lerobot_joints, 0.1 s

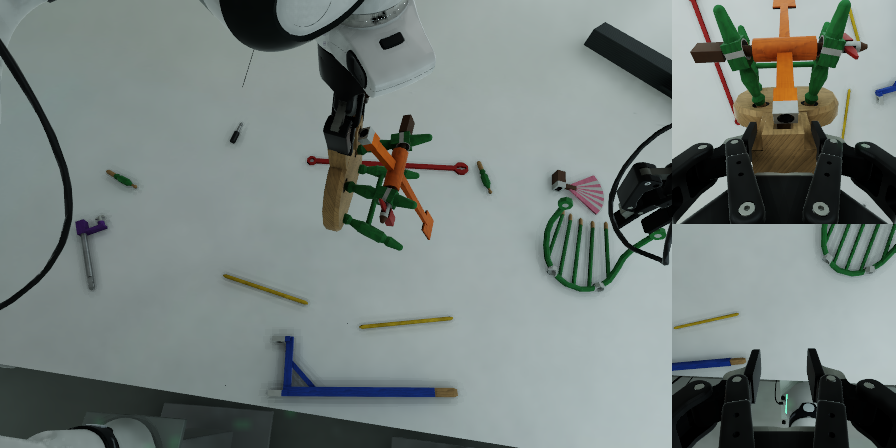R joints 18 -26 -12 -123 -1 96 9, 413 -357 333, -6 8 -100, -1 -100 -8, 39. L joints -5 6 -41 -87 8 97 57, 480 32 363, 9 -1 -100, -98 17 -9, 53. Camera 140 8 756, 45 5 -89, 14 -99 1
{"right_j1.pos": 18.1, "right_j2.pos": -25.7, "right_j3.pos": -12.3, "right_j4.pos": -122.5, "right_j5.pos": -1.1, "right_j6.pos": 96.0, "right_j7.pos": 8.6, "right_grip.pos": 45, "left_j1.pos": -5.2, "left_j2.pos": 6.1, "left_j3.pos": -41.2, "left_j4.pos": -87.1, "left_j5.pos": 8.5, "left_j6.pos": 96.9, "left_j7.pos": 56.7, "left_grip.pos": 61}

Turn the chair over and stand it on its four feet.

{"right_j1.pos": 18.4, "right_j2.pos": -20.8, "right_j3.pos": -13.3, "right_j4.pos": -116.5, "right_j5.pos": 3.5, "right_j6.pos": 92.4, "right_j7.pos": 9.8, "right_grip.pos": 51, "left_j1.pos": -5.2, "left_j2.pos": 6.5, "left_j3.pos": -41.4, "left_j4.pos": -86.4, "left_j5.pos": 9.9, "left_j6.pos": 96.2, "left_j7.pos": 61.9, "left_grip.pos": 15}
